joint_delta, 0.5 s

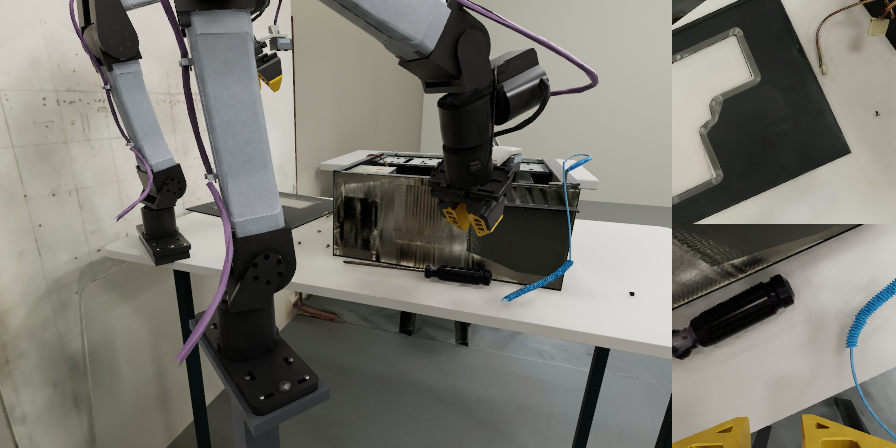R joints -15 84 57 -41 -13 -23, 325 -279 124, 42 12 -90, 19 -98 -4, 16. L joints 12 77 99 -84 6 12, 272 272 326, 47 0 -88, -2 -100 -1, 93. Camera -134 -599 289, 54 78 -30, 82 -57 0

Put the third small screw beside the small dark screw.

R527448482494536533499
